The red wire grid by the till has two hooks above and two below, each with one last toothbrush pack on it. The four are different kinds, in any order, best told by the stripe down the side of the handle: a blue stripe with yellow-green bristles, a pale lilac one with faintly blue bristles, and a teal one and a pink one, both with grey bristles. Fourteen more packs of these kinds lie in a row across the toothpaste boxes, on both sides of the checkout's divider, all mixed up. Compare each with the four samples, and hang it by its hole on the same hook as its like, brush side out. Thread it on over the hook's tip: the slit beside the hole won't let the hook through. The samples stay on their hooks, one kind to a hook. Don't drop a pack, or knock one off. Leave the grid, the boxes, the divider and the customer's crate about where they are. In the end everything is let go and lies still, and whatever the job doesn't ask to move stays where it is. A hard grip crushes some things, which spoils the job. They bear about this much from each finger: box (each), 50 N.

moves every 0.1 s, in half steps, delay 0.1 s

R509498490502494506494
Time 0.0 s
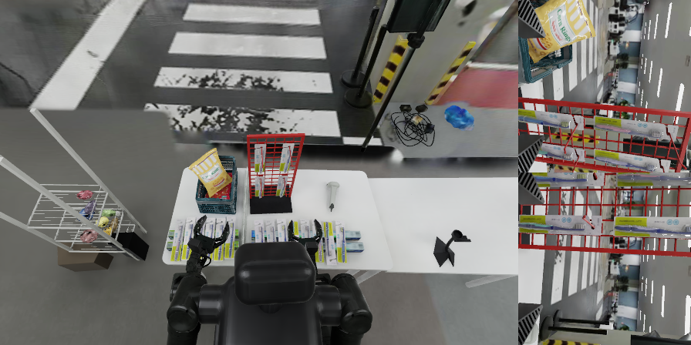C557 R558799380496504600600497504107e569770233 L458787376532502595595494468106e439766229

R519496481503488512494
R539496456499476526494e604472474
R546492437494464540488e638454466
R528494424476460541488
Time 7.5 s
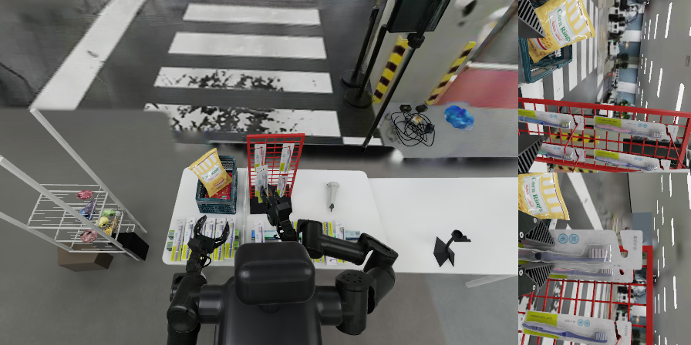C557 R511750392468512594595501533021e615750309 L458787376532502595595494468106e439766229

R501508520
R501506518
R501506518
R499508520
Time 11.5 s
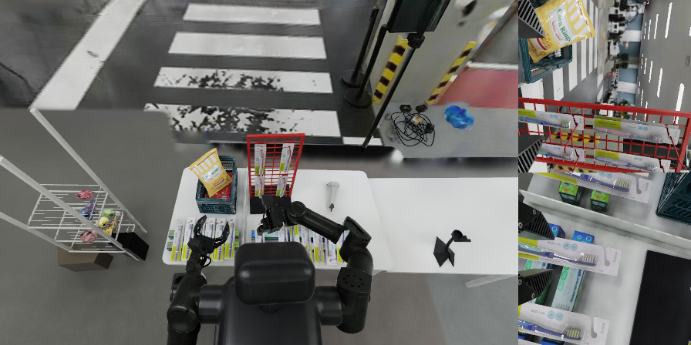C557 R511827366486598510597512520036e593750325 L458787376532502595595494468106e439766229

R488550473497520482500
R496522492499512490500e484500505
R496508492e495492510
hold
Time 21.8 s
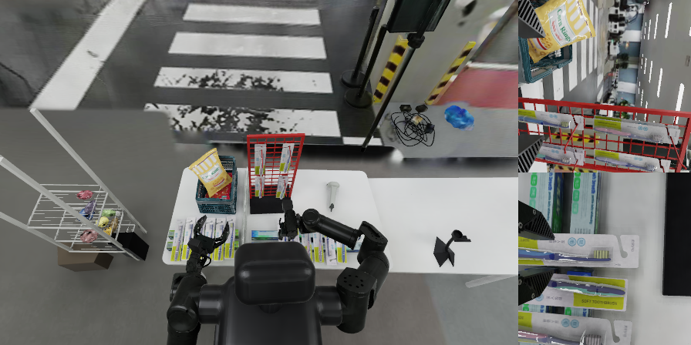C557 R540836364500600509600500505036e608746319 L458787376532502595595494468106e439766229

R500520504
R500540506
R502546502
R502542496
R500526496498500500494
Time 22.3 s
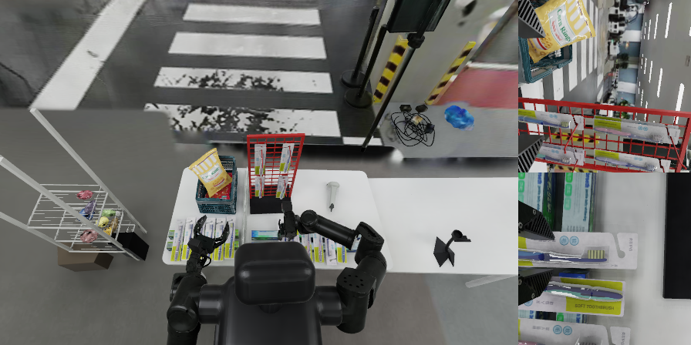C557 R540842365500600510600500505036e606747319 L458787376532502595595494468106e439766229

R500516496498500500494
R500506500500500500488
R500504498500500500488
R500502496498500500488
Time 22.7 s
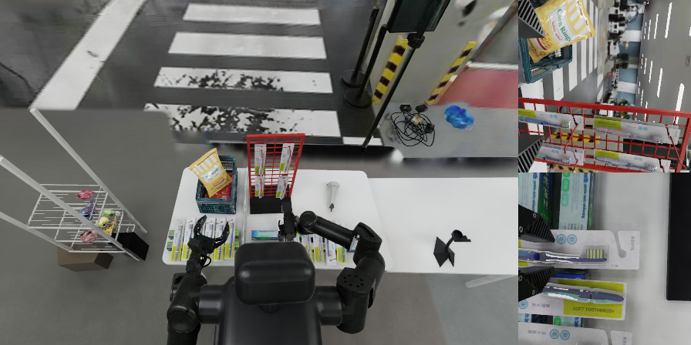C557 R540845365500600509600500505027e605748319 L458787376532502595595494468106e439766229

R500500498498500502488
R500482498500500500488
R502466500500500500489
R500450504500500502494
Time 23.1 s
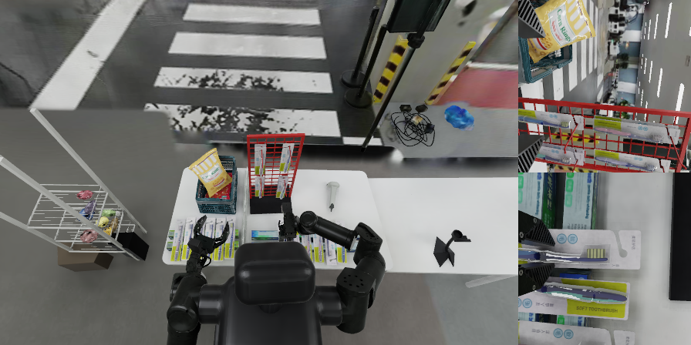C557 R540843364500600508600500505021e606748319 L458787376532502595595494468106e439766229

R502444506502500500494
R500464506502500500494
R498486504500500502504
hold
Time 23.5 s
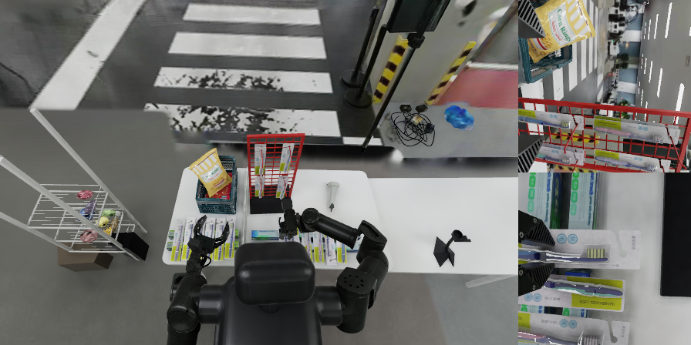C557 R539835364499600509600500505021e608745320 L458787376532502595595494468106e439766229

R502498502
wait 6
R500496502504500500500 L499496488494506496494
R500490502508500500500 L497492476487512489494
R492480502516500501500 L495484454469524482488e401444478
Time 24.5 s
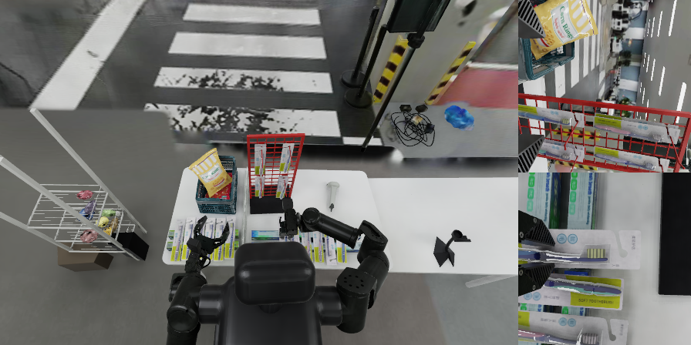C557 R540834365499599510600500505021e609745319 L459787374535504594593489466105e436764229

R488474499522500501500 L498480438455534479488e373426483
R476468501532498502500 L504484438446542491488
R470466502540498502500 L507492446440544497488
R458466498542498504500 L510502467439542511488
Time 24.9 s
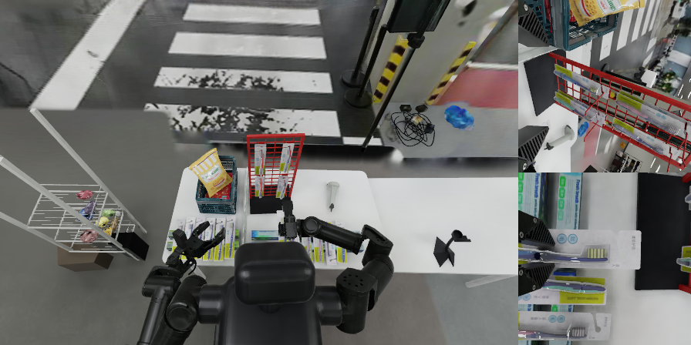C557 R537828368499595531600500505021e612746315 L460786362559529575579461453090e414753231

R458470498542500504500e501522474 L509514484441538523488
R456472499542500504500e493528478 L512530503446532533488
R456476499542498502500 L513544515452526539488
R452480499542498502500 L517552515458516540488
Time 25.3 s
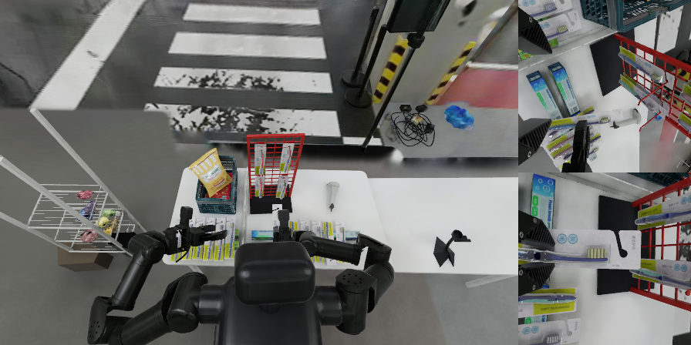C557 R530820372498579561600500504021e612751310 L464791357566564539574451454076e391744261

R452482499540498504500 L509558517466508538488
R450482505540498504500 L513570517466502540488
R449484511540500502500 L515576525467496544488e560536640
R447486519538500502500e445550473 L520590529469484548488e573542622
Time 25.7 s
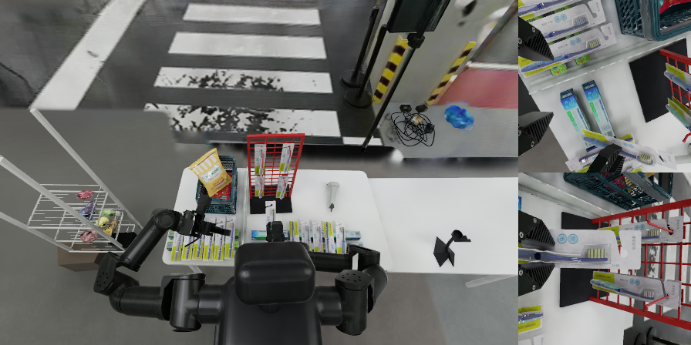C557 R521814376495556583600500505021e606759306 L466804360546587518585462464061e390740291

R446490525534500502500e442550471 L516606529473474551488
R460500530518502501500 L511614519479464545488
R468506532 L507610512488460539488
R484502529 L502580504496470528489
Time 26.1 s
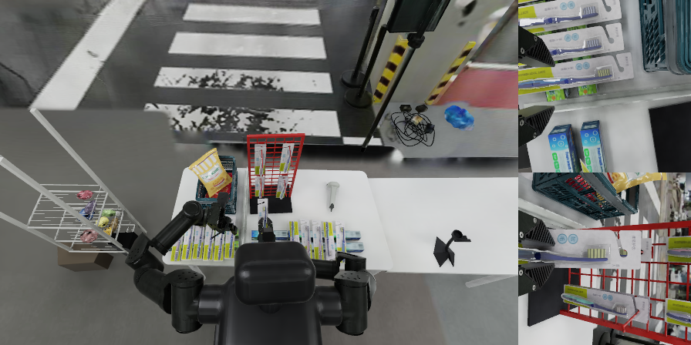C557 R512812381495539592600500505021e597766303 L467824366512599509599489489047e404749308

R491500522 L506554494499482516493e520514507
R497504510e495508488 L500524498500492508500e504498506
R496500504e497508486 L498506500
R498502496
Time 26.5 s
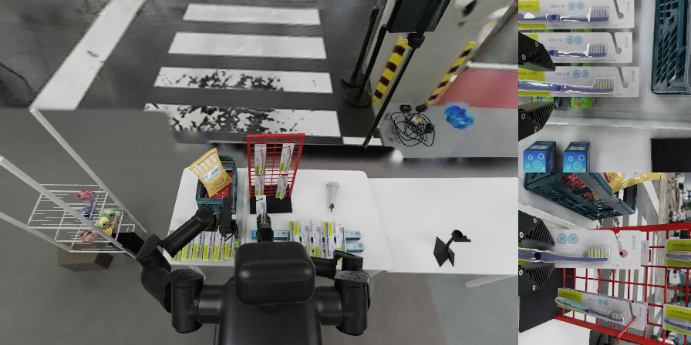C557 R510813385495538592600500505021e594767303 L468834366500600509600500500038e409753309

R496500496
R496500498
hold
hold
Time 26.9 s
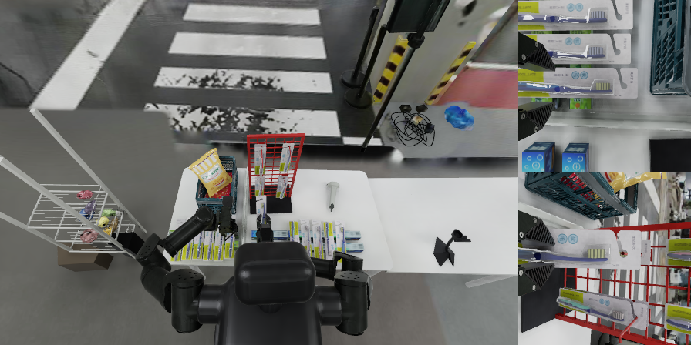C557 R510813385495539592600500505021e594767303 L468834366500600509600500500038e409753309

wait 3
R500502508 L502520502
R499506516 L502540506
R501510520 L502546504
R501508522 L500544502
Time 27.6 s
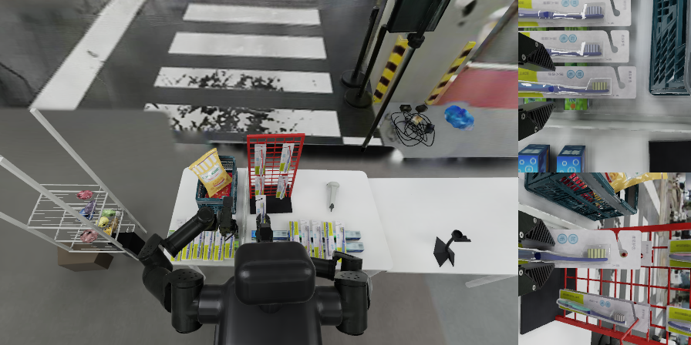C557 R510814386495539592600500505021e593768303 L468838367500600509600500500038e411754310

R501508520 L500538500
R501508520e492506494 L500534498
R501510526502498500500e492506494 L500524498500500500494
R502514530504498500500 L502514498500500500494e498494504
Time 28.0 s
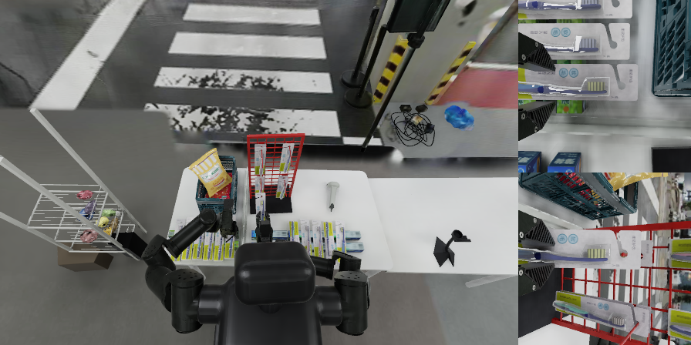C557 R509815391494538592600500506021e592768303 L468845368500600509600500500038e413755310

R505512546512494501500 L502506498500500500488e496492506
R503510558518488503500 L496502502500500500488
R508512573522486501500 L498498502500498500488
R508512579526484501500 L498498500500498500488
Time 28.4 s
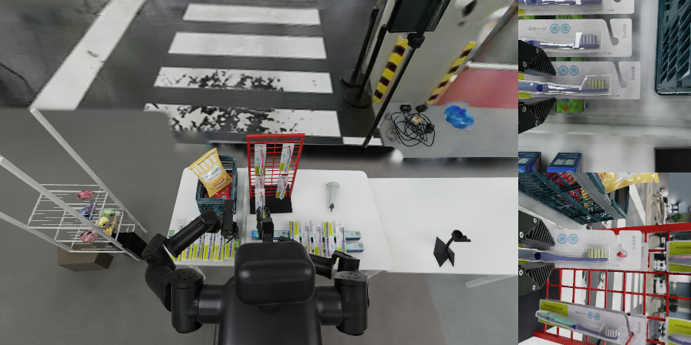C557 R509817400487529595599502513021e589769304 L468846368500600509600500500025e413754311

R507512581526484503500 L498482502500500500488
R506512578524486503500 L498466500500500500489
R506508572522488501500 L500450504502500500494
R506506564520490499500 L502444506502500500494
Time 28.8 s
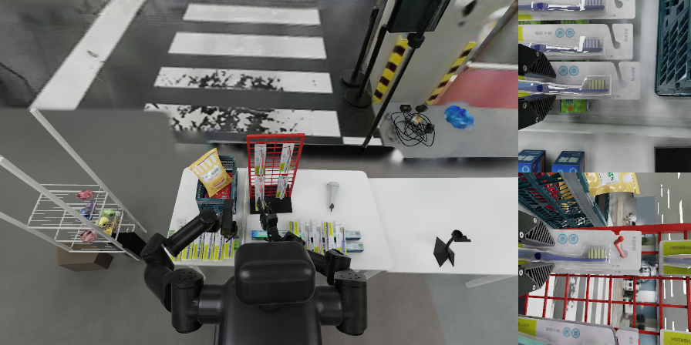C557 R508819415474511596597502526021e581769306 L468842367500600508600500500021e411753311

R508504539510496499500 L502464506502500498494
R507504514 L500486506502500498504
R504500504
R504500504
